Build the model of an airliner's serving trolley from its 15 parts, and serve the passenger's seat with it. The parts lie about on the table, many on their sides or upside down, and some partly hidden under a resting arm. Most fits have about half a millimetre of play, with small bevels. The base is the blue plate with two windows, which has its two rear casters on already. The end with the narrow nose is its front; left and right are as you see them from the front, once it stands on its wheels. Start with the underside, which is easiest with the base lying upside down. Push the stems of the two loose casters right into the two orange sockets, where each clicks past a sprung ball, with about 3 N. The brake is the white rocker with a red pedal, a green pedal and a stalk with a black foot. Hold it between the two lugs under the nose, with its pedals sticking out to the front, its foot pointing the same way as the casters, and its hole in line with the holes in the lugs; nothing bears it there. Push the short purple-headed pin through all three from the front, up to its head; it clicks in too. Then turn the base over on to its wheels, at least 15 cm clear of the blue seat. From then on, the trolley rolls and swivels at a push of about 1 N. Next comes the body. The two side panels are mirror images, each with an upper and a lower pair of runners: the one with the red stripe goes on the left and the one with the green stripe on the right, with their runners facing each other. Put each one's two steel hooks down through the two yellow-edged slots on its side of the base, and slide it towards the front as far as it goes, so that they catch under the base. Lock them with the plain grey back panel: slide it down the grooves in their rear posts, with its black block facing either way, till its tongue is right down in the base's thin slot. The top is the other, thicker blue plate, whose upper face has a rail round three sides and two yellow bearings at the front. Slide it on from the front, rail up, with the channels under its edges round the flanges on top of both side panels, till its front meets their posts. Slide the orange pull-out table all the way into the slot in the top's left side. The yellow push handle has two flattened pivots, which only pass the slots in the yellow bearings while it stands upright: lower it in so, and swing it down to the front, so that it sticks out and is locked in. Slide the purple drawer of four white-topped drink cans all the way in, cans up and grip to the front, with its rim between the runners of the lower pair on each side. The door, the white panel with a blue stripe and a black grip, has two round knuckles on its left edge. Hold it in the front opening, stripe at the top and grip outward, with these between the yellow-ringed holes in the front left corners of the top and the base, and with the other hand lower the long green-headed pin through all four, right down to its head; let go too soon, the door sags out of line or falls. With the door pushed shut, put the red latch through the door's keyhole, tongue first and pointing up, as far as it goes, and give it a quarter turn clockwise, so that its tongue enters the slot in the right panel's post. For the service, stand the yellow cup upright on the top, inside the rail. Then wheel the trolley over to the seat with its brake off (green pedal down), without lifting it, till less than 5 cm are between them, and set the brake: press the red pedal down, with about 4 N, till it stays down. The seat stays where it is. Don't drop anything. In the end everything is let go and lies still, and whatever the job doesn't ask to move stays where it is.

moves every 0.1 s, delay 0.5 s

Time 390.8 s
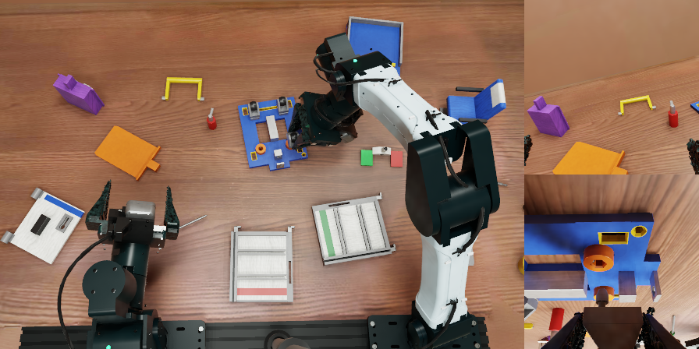C571 R517711341449585489517497402030 L449679307502508600597524496090

R501502501
R501505502501499499490
R502508501
R502509500
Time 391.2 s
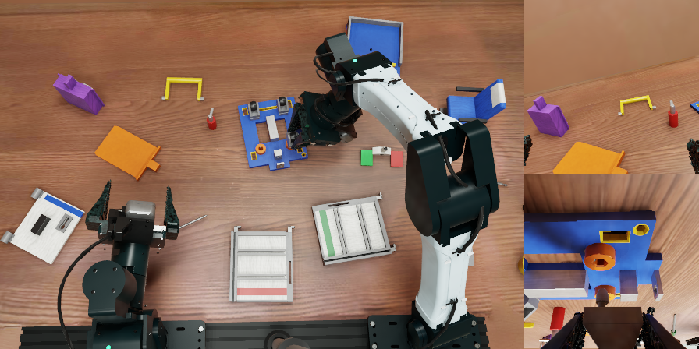C571 R517711341448585489517498402030 L449679307502508600597524496090

R502510500
R503511499
R503511497
R504509496
R504508494
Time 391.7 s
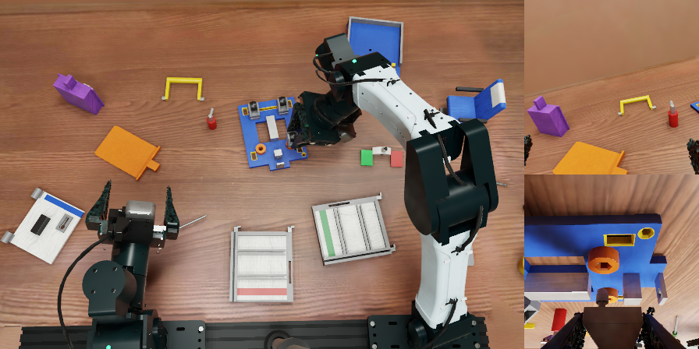C571 R516712342448585489517498402030 L449679307502509600597524496090

R503507494
R503507494
R503507494
R503505496
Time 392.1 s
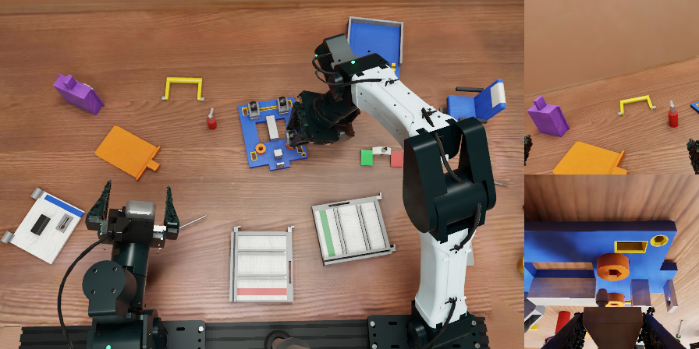C571 R516713343447585491517500401030 L449679307502509600597524496090

R502504498
R502502499
R502502499
hold
hold
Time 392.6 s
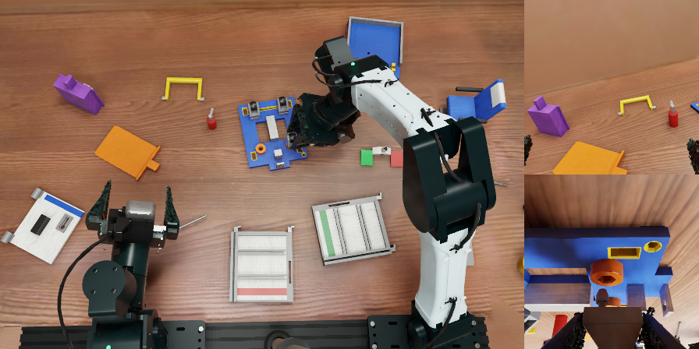C571 R516714342448585489517498401030 L449679307502509600597524496090

hold
hold
hold
R500501500
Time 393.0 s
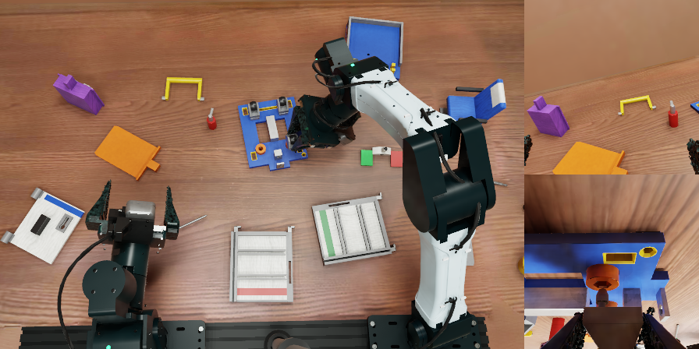C571 R517715342448585489518498402030 L449679307502509600597524496090

hold
R500501500
R500502501
R500502501
R500502500
R500502500
R500502500
R500502500
R500503500
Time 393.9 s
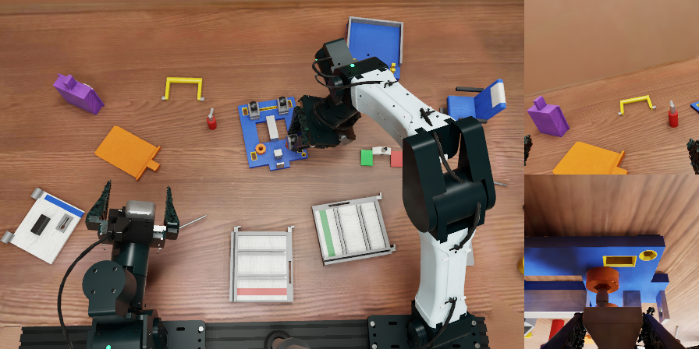C571 R517715342449585489518498402030 L449679307502509600597524496090

R500503500
R500503500
R500502500
R500502500
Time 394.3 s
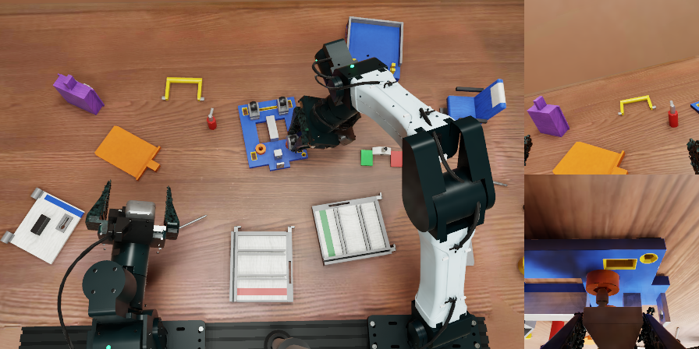C571 R517716342449585489518498402030 L449679307502509600597524496090

hold
hold
hold
hold
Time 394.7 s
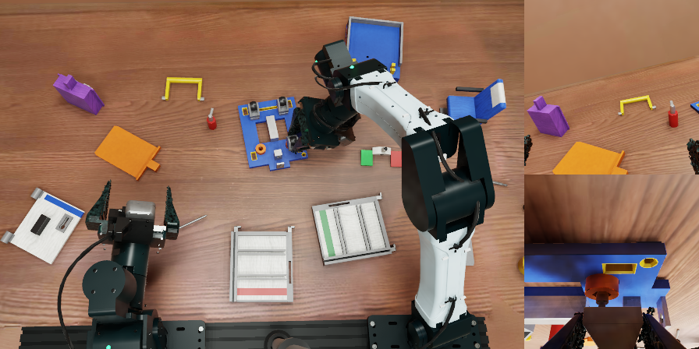C571 R517717342449585489518498402030 L449679307502509600597524496090

hold
R500503500
R500506500
R500508500
R500509499
R502509497498500499490
R503510495497501498490
R504511494497501497490
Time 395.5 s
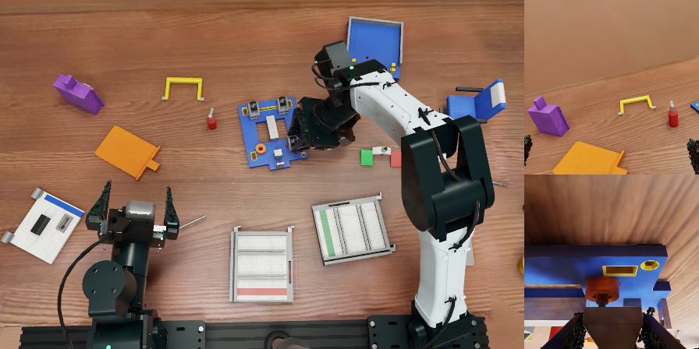C571 R517717342449585489518498402030 L449679307502509600597524496090

R506514492496501496490
R505513491496500496490
R505513492496500496490
R505513492496500496490
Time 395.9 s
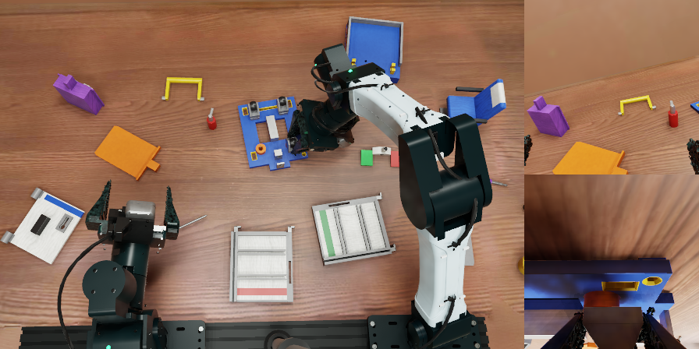C571 R517719342449585489518498402030 L449679307502509600597524496090

R503510494497500497490
R502506496498500498490
R501503498499500499490
R499500501500500500490
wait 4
R500501500500500499532
R500501501500500499532
R499500501500500500519
R499497501
R498495501
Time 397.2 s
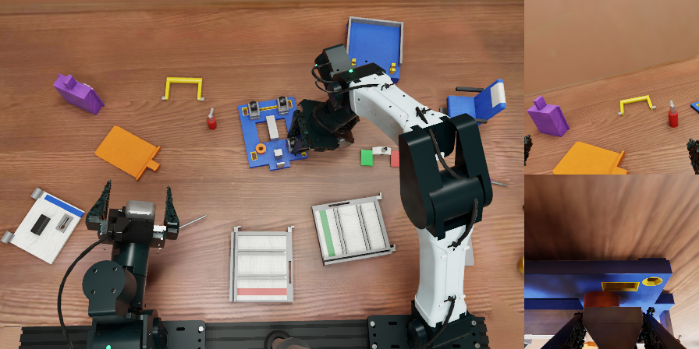C571 R517719342448585489518498402030 L449679307502509600597524496090

R498495501
R498496501
R498496501
R502490502
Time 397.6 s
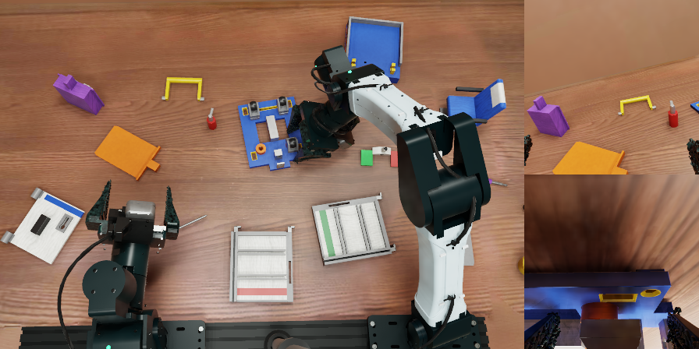C571 R517721342449585489518497402061 L449679307502509600597524496090

R506484503
R513471506
R519459510504500501500
R513462513506500502500
R505468513508499503500
R499477509507499503500
R499482505505499502500
R499482505505499502500
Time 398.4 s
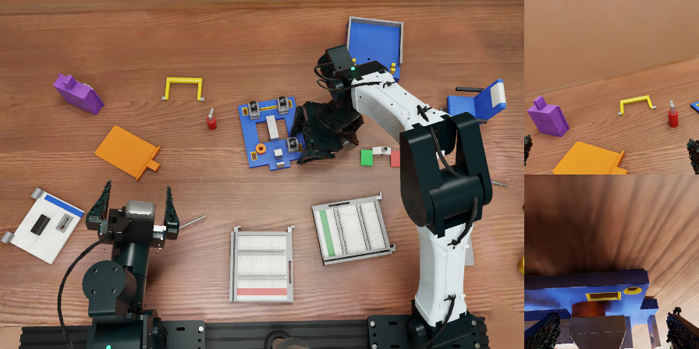C571 R520719340451586485517492402061 L449679307502509600597524496090

R499482505505499502500
R499484505504500502500
R499488504503500502500
R500495502
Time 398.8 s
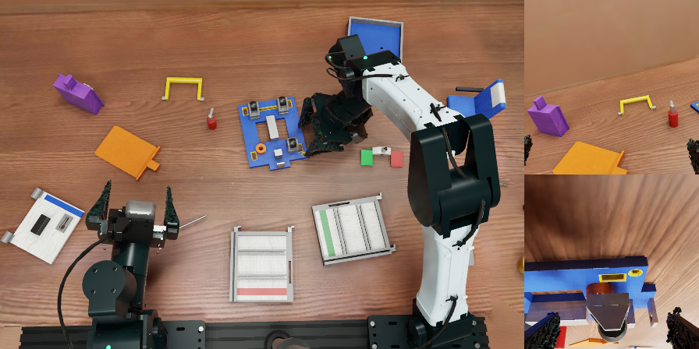C571 R523715342450586486517494402061 L449679307502509600597524496090

hold
hold
hold
hold
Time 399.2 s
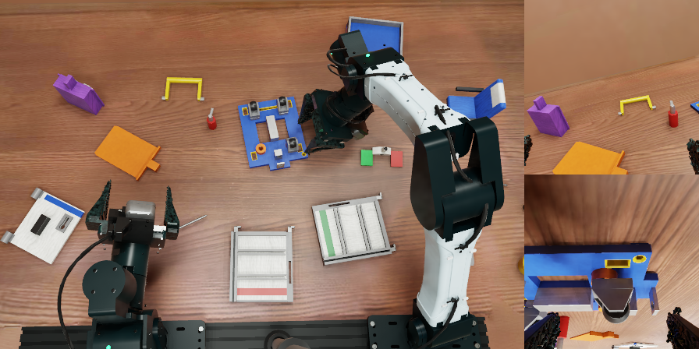C571 R523711343449585489518498402061 L449679307502509600597524496090

R514502495505500495500
R529503490511499490500
R531505487510500489500
R538508485510500485500
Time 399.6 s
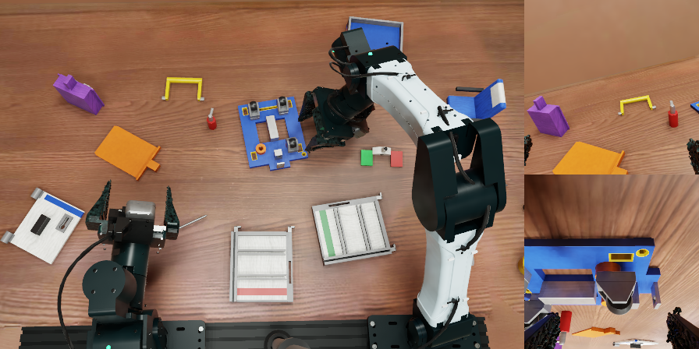C571 R523710344449585490518499402061 L449679307502509600597524496090

R542513483510499483500
R538516483508499483500
R541514485509499482500
R544514483510500480500
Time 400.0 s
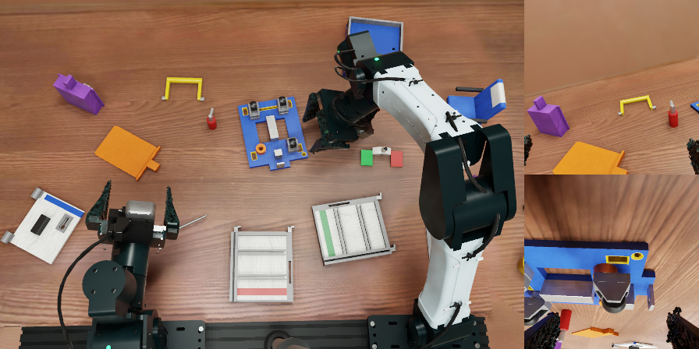C571 R526709343450587495518505402061 L449679307502509600597524496090

R540514483507500482500
R543513484507501480500
R546514483508500479500
R542514483506501480500
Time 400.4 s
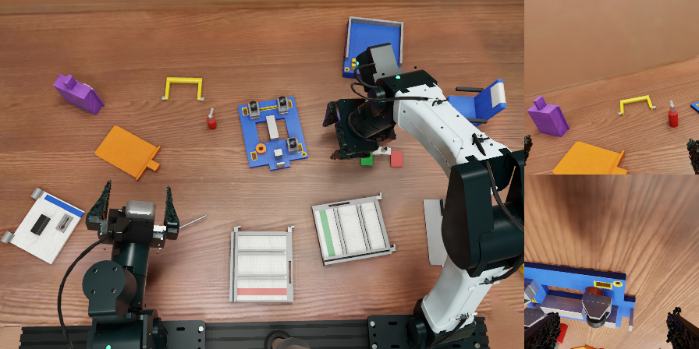C571 R536708339460591507519515403061 L449679307502509600597524496090

R544513482506501479500
R546513482506501477500
R543513481504502479500
R545512482504502478500
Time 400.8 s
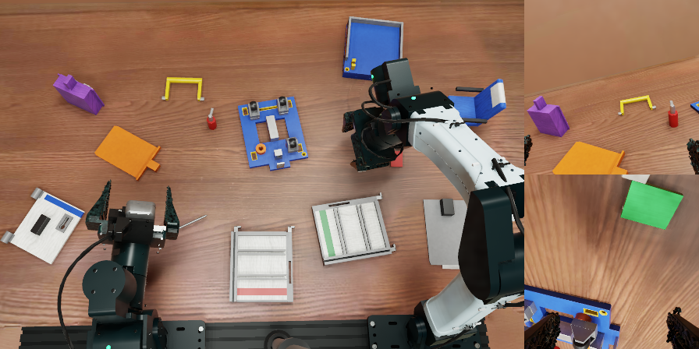C571 R547709336473595517522524405061 L449679307502509600597524496090

R548513481504502477500
R543513481502502479500
R545512480501503478500
R547511479501504476500
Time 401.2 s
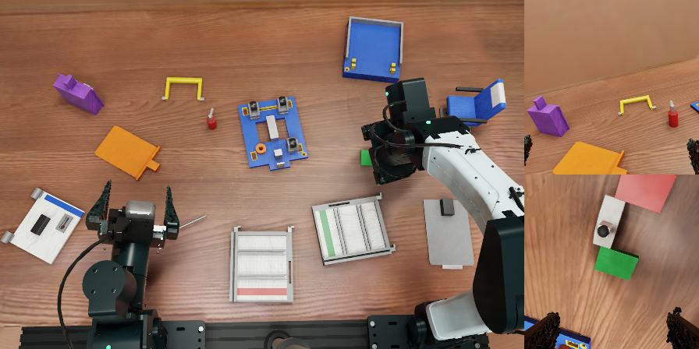C571 R558709332489596527526529408061 L449679307502509600597524496090

R543511480500504478500
R545510479500504477500
R548510478500505475500
R544510477498505478500
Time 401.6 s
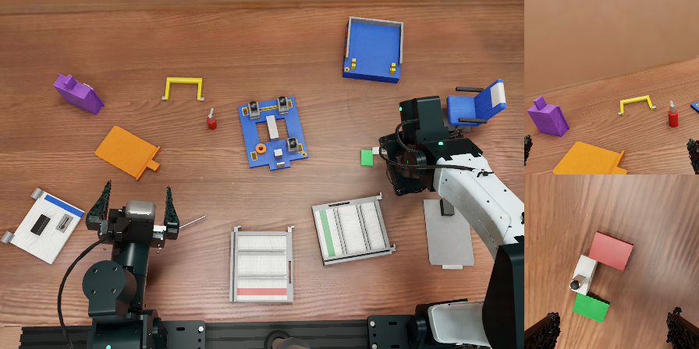C571 R569710329505594534529531410061 L449679307502509600597524496090

R545509476497505477500
R548508476497506476500
R542508476496506478500
R543508474494507477500
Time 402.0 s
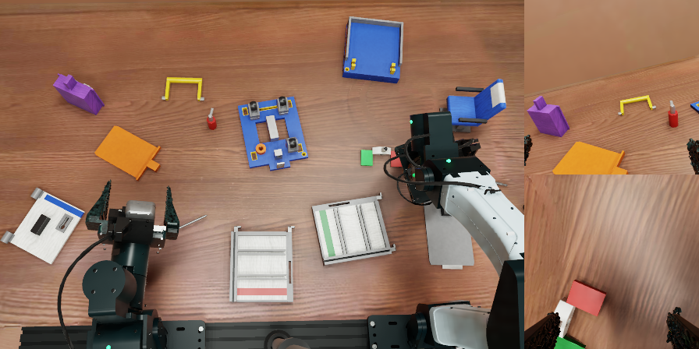C571 R580711325522590538532530410061 L449679307502509600597524496090

R545507473494507476500
R541507474494507479500
R542508471491508478500
R544508470491509477500
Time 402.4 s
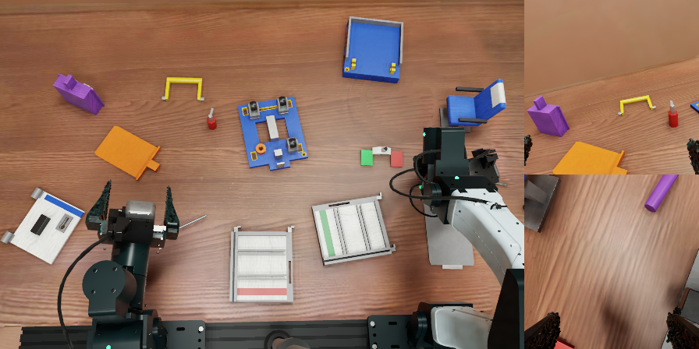C571 R592711322540583539533527409061 L449679307502509600597524496090

R538510470490509480500
R538514466486510480500
R537513467486510481500
R535513467486510482500
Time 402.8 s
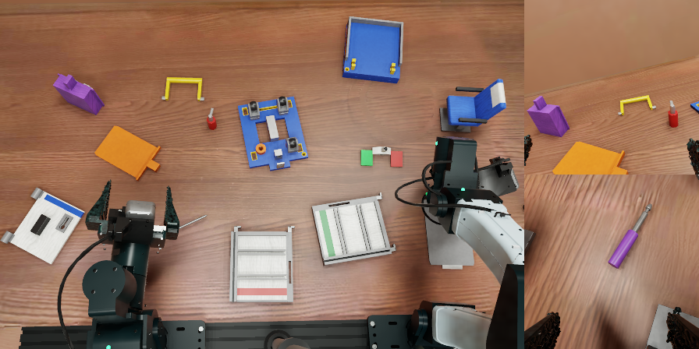C571 R604711319556574537531523408061 L449679307502509600597524496090

R529514469486508486500
R524516473486506489500
R519517476487505492500
R514517477488505494500
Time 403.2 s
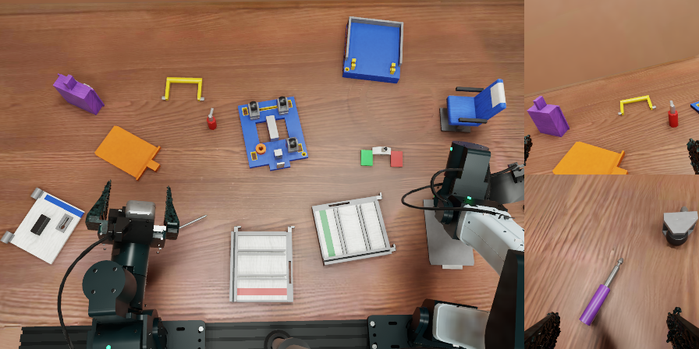C571 R616710316571563532527518405061 L449679307502509600597524496090

R511516478489504495500
R509516479490504496500
R508516479490504496500
R508516480490504496500
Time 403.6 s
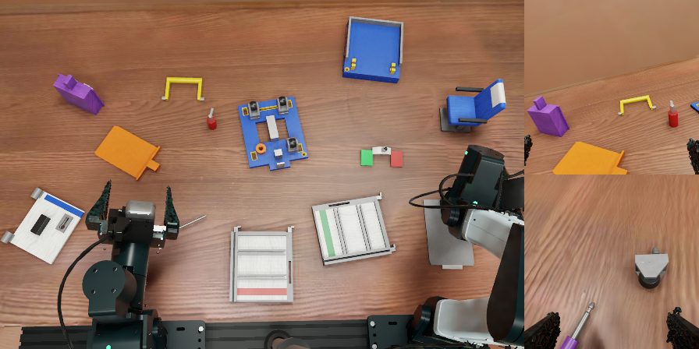C571 R625710313580554525523512403061 L449679307502509600597524496090

R508516480491504497500
R505516480491504498500
R501515481492504498500
R499513482492503498500
